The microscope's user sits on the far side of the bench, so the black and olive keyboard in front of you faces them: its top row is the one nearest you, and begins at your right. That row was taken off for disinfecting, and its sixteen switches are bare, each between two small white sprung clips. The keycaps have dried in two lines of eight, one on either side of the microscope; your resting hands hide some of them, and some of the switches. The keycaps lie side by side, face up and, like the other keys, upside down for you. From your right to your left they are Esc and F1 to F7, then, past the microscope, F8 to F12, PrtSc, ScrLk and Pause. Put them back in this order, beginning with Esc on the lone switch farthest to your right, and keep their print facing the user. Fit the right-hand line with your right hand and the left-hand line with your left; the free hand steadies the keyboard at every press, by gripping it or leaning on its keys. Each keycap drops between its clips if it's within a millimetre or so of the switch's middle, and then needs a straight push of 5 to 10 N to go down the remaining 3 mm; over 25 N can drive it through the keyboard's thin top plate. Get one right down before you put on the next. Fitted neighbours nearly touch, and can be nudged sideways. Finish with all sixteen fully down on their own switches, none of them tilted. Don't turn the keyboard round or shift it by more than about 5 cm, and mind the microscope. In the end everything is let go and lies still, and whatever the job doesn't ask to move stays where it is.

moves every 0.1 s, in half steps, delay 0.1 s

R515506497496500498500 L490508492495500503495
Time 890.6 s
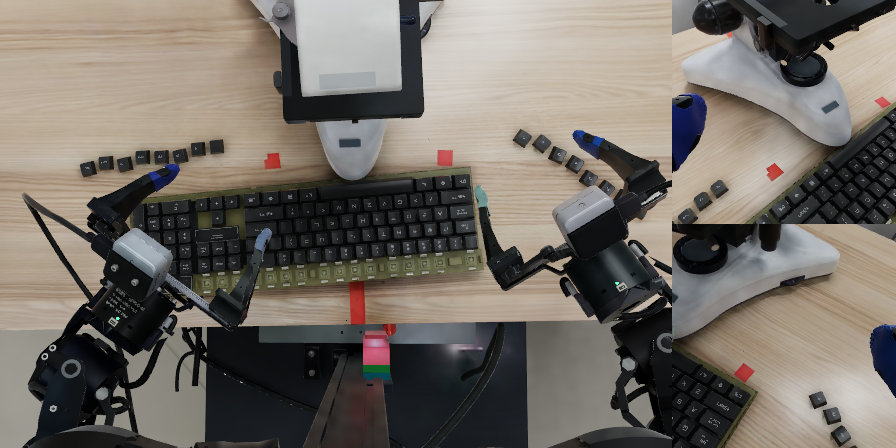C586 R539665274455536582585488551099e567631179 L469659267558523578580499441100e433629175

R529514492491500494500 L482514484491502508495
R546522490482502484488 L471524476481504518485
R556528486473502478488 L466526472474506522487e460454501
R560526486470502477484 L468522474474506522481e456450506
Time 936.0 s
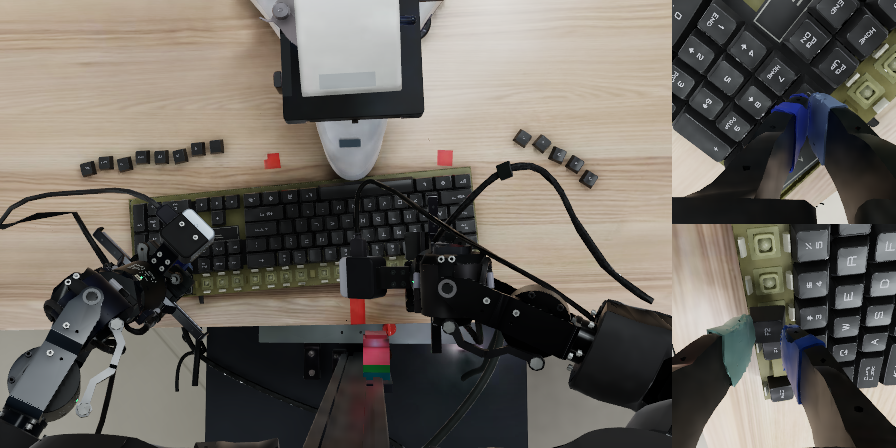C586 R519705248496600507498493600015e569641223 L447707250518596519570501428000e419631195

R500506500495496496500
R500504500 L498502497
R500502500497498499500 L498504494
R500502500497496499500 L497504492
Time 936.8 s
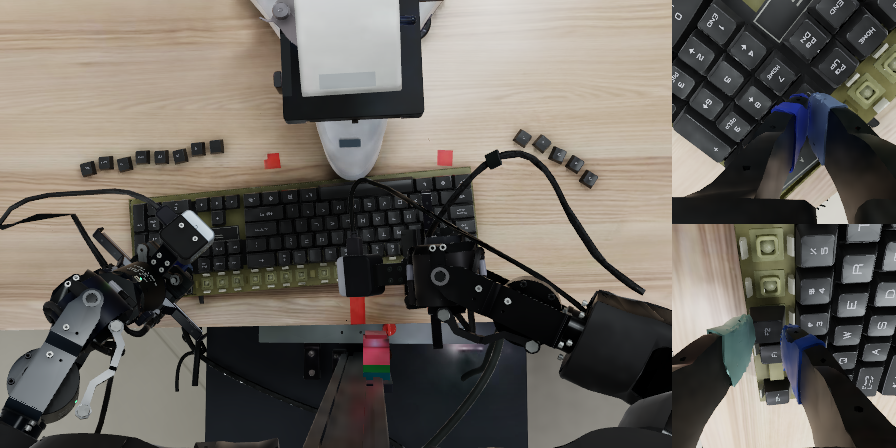C586 R519706248499600504494496600015e567642224 L447707250519596520570501428000e419631195

R500506500 L497506488
R502504499498500501514 L497506488
R501502497498500501505 L495506489
L497506488
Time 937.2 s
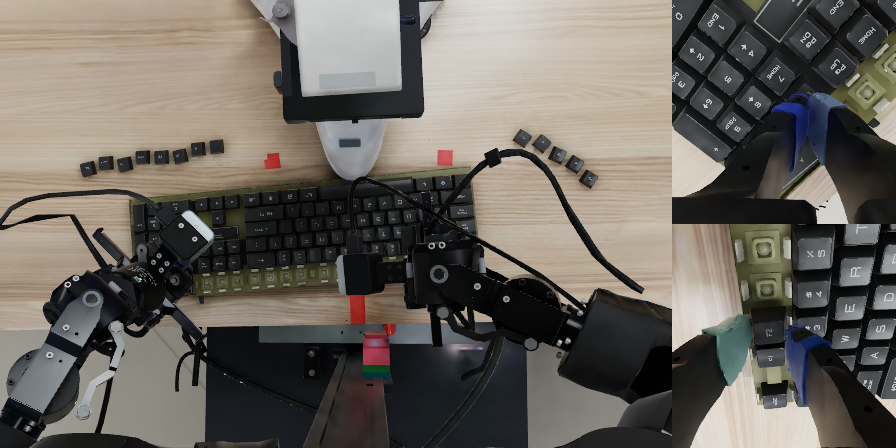C586 R519706249499600503494497600021e567642225 L447707250519596520570501428000e419631195

L495506489
L495506489
L497506488
L495506489
R501496502 L496506491
R501492502 L498504494
R501488502 L499502498
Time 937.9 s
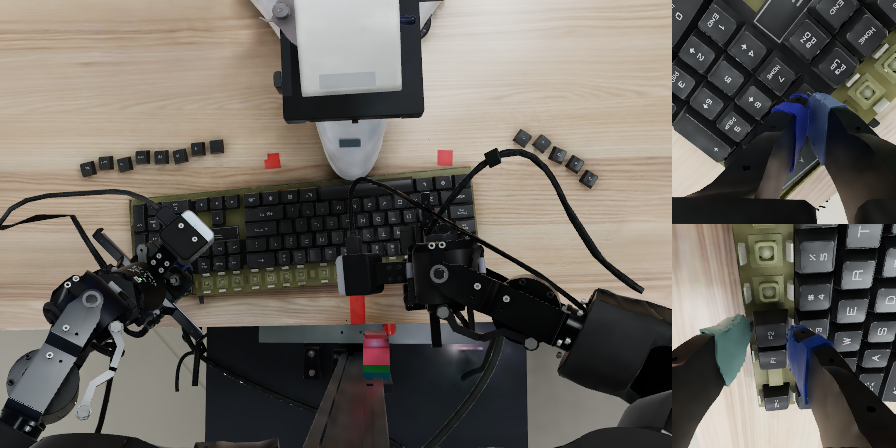C586 R519706248499600503494497600021e567642225 L447707250519596520570501428000e419631195

R502484503 L500500500
R501486502
R501492504
R501494504
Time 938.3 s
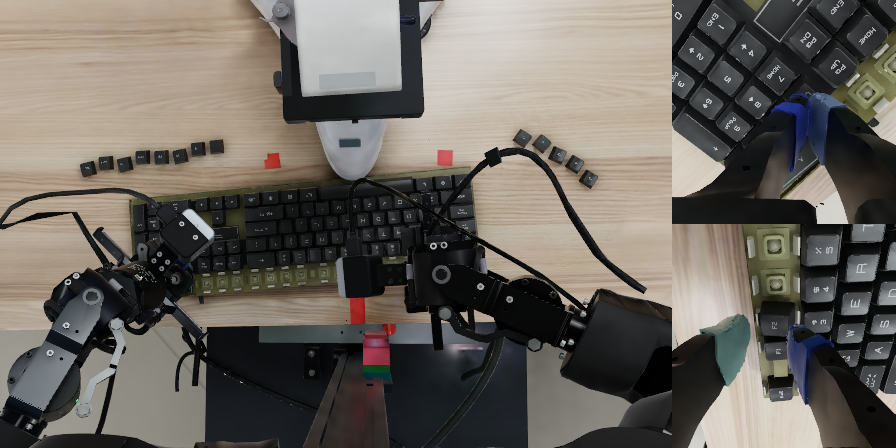C586 R519705248499600502494498600021e567641225 L447707250518596519570501428000e419631195

R502496506
R502496506
R502496506
R501498504
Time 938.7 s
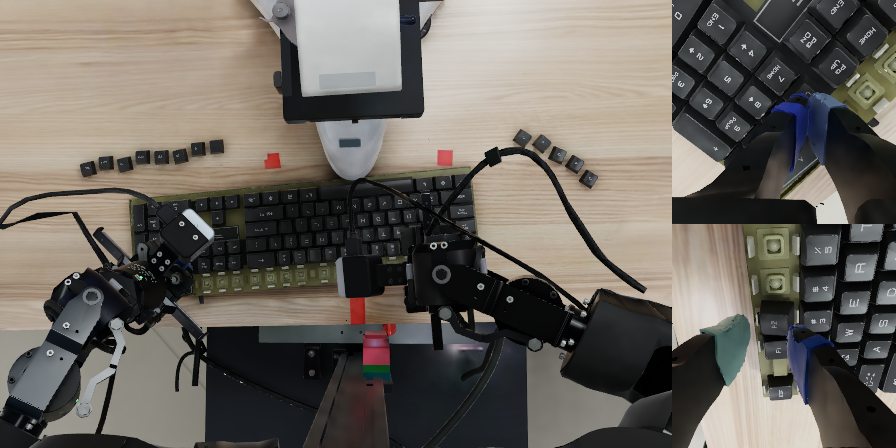C586 R519704248499600502494498600021e567641225 L447707250518596519570501428000e419631195

R501498504
hold
hold
hold
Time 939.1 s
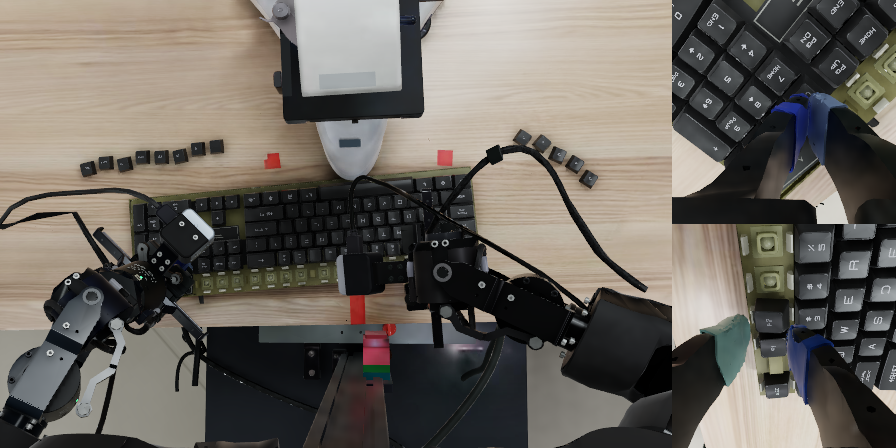C586 R519704249499600503494497600021e567641225 L447707250518596519570501428000e419631195

hold
R502504499488502501480 L498502497
R503506498475502502480 L498504494
R505508507483500500492 L497504492
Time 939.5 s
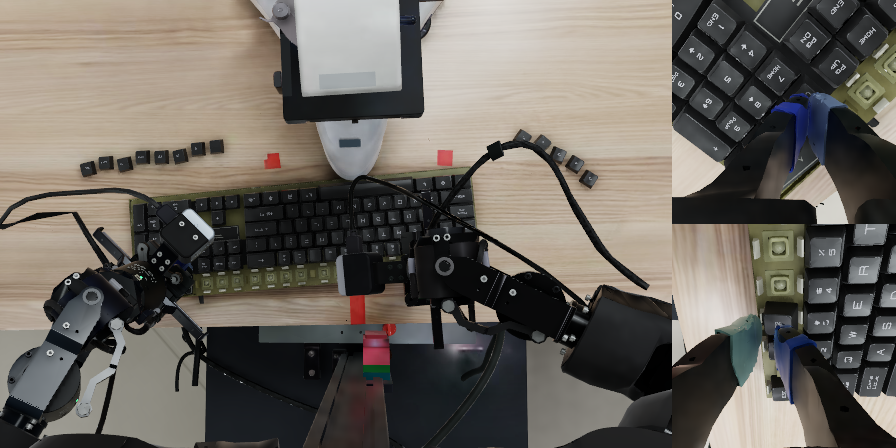C586 R519704247498600496494504600004e567641226 L447707250518596519570501428000e419631195

R498506508493498497500e495494528 L496506491
R494506499493496497500e495492525 L495506489
R498508497495494496500 L497506488
R498510494496496498500 L497506488
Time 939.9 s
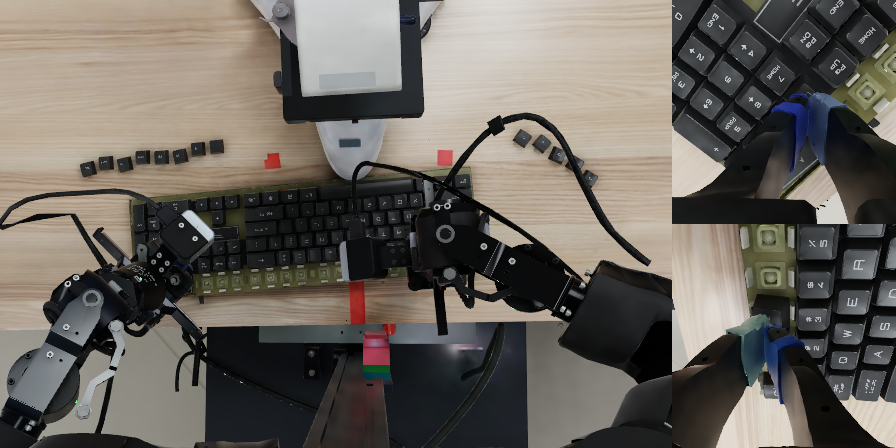C586 R520705249500599490493510599000e566640230 L447707250519596520570501428000e419631195

R499510491 L495506489
R499510491 L495506489
R500512490 L497506488
R502510489 L495506489
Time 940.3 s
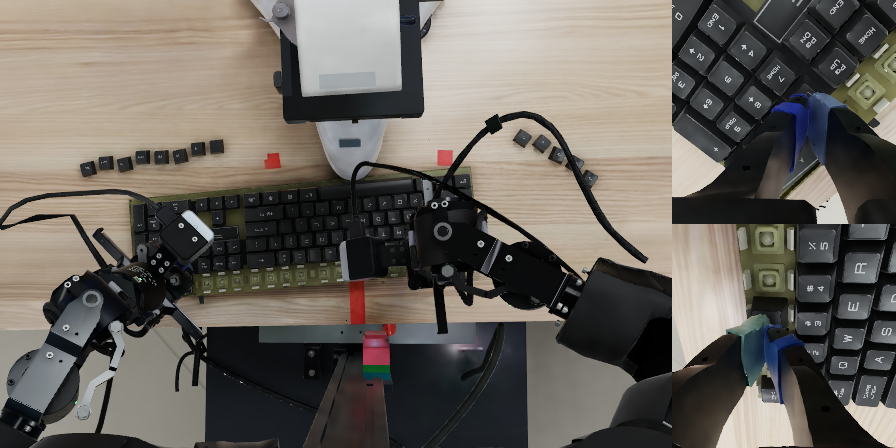C586 R520706249500599489493511599000e566640230 L447707250519596520570501428000e419631195

R504510488 L495506489
R503510486 L495506489
R504512485 L495506489
R504512485 L495506489
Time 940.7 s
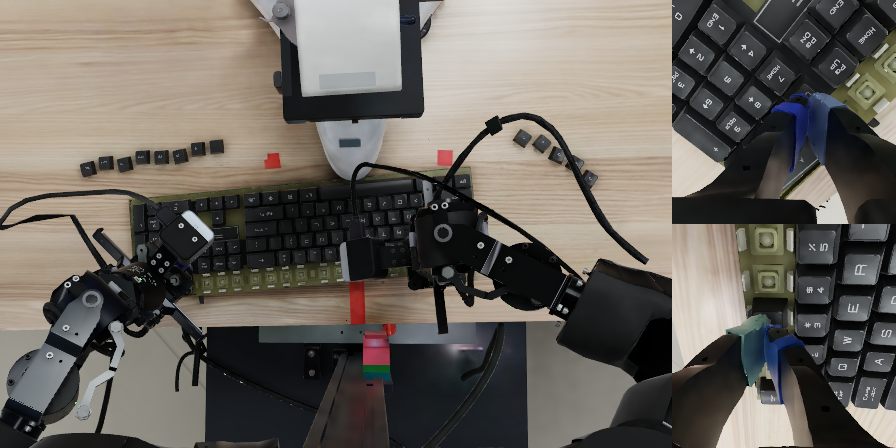C586 R520706249499599490492510599000e566640230 L447707250519596520570501428000e419631195

R504510485 L495506489
R501508487 L497504492
R499506491 L498504494
R495504493 L499502498
R495504496 L500500500
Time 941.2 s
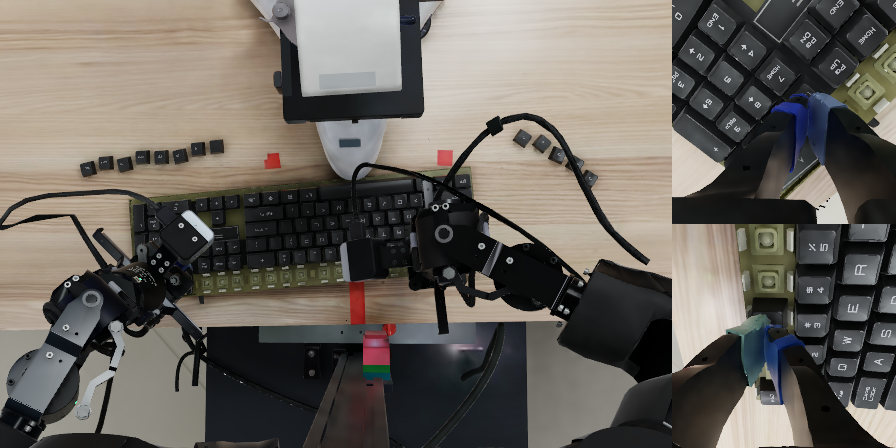C586 R520706249499599490492510599000e566640230 L447707250519596520570501428000e419631195

R497504495
R498504497
R497504495
R497504495
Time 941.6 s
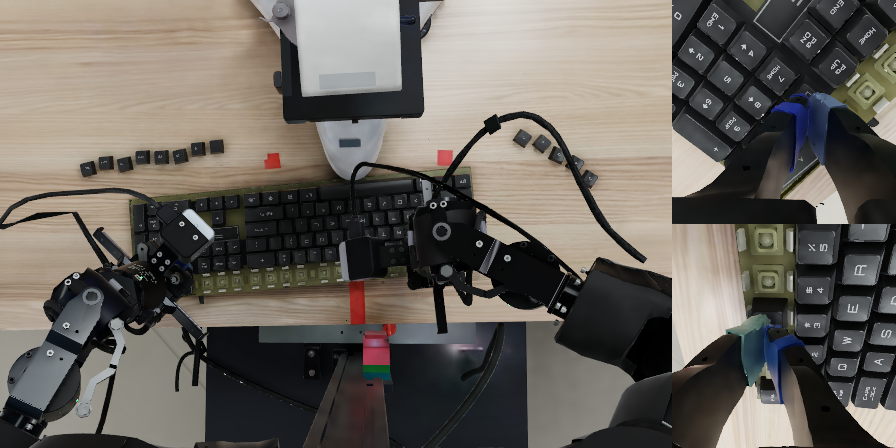C586 R520706249500599489492511599000e566640231 L447707250518596519570501428000e419631195

R498504494
R498504494
R497504495
R497504495
R497504495
R498502494
R498502494
R498504494
R498504494
R499488496
R502474496
R526474509500504500526
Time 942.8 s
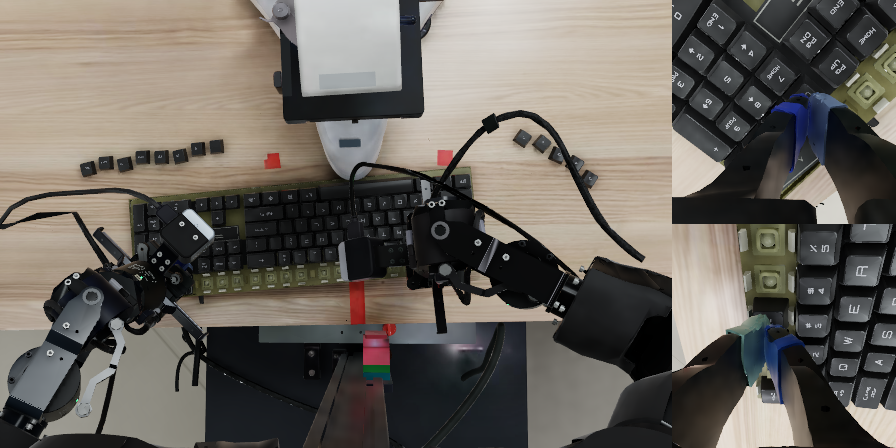C586 R519705248500599488492512599000e566640231 L447707250518596519570501428000e419631195

R549480525506510498526
R564486534512524497519
R560490532513532498500e544466487
R562494530513534498500e540468485
